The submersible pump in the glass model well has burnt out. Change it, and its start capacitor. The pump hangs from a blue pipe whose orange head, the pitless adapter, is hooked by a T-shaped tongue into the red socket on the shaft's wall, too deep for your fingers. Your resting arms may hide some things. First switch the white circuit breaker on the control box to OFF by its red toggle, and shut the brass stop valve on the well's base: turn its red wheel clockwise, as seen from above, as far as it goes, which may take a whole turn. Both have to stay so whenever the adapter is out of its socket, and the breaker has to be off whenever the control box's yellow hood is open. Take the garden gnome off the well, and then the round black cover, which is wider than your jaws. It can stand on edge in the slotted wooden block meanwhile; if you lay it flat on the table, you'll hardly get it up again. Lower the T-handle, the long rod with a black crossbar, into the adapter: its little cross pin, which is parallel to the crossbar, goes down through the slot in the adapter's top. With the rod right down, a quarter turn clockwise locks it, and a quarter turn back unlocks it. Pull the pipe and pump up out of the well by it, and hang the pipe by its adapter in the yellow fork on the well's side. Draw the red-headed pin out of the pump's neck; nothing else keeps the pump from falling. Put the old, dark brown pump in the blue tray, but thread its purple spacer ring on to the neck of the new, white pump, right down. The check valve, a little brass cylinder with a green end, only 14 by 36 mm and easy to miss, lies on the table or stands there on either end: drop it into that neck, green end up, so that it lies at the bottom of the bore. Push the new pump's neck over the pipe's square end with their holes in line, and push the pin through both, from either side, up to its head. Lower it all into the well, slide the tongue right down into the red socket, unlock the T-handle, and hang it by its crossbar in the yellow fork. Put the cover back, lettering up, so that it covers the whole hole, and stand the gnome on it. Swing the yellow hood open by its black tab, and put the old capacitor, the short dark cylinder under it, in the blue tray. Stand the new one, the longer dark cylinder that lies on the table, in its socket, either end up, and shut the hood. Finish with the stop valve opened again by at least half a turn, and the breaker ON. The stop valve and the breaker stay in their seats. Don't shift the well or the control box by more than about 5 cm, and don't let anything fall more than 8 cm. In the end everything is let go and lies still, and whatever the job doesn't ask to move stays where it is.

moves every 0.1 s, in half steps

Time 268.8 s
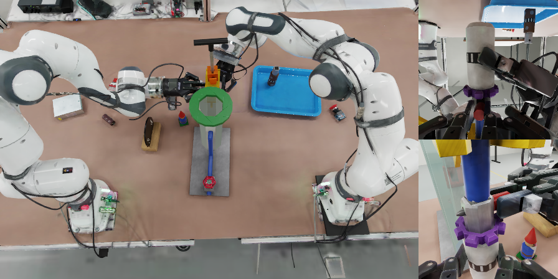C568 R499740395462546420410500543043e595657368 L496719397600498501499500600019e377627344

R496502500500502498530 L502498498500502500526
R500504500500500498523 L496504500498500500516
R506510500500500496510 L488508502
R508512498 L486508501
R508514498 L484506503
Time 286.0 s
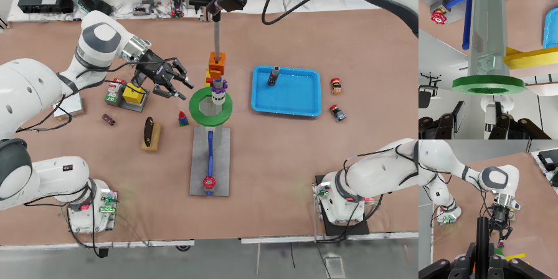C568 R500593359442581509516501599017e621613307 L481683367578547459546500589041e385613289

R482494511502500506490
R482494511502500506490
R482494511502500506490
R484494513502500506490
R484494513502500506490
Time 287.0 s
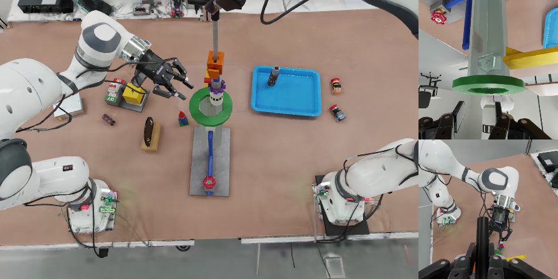C568 R499593359441580509516500599017e621613307 L481683367578547459546500589041e385613289

R488496510
R488496510
R488498510
R492498508
R494500504
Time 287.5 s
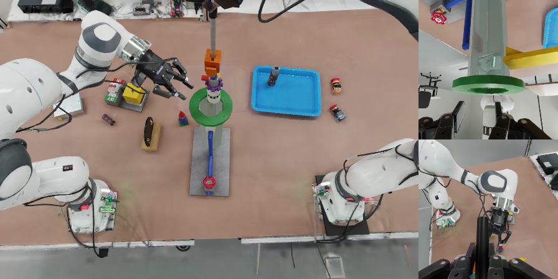C568 R498592360440579510516500599017e621613307 L481683367578547459546500589041e385613289

R496500502
hold
hold
hold
hold
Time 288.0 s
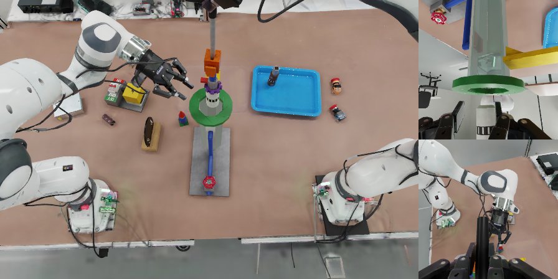C568 R498592360440579510516500599017e621613308 L481683367578547459546500589041e385613289

hold
hold
hold
hold
hold
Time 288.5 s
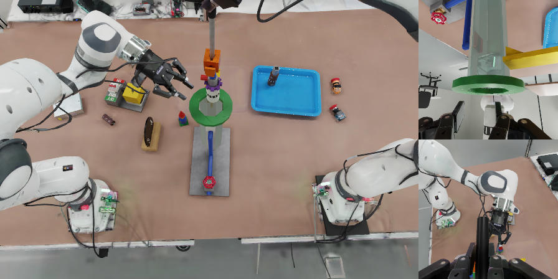C568 R497592360440579510516500599017e621613308 L481683367578547459546500589041e385613289

hold
hold
hold
hold
hold
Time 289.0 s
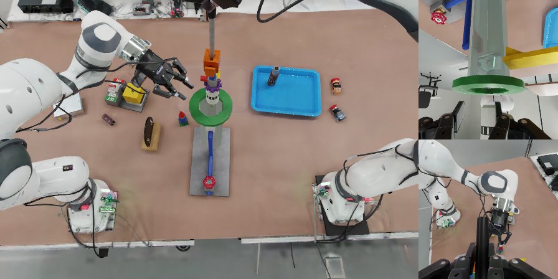C568 R497592360440579510516500599017e621613308 L481683367578547459546500589041e385613289

hold
hold
hold
hold
hold
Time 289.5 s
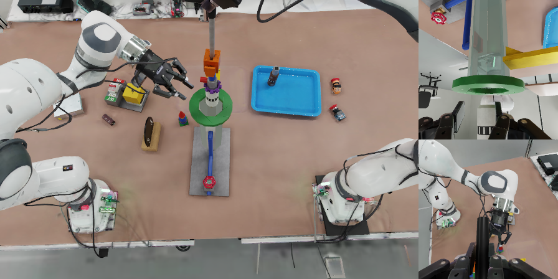C568 R497592360440579510516500599017e621613308 L481683367578547459546500589041e385613289

hold
hold
hold
hold
hold
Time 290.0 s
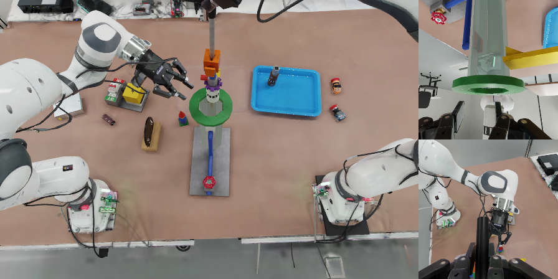C568 R497592360440579510516500599017e621613308 L481683367578547459546500589041e385613289

hold
hold
hold
hold
hold
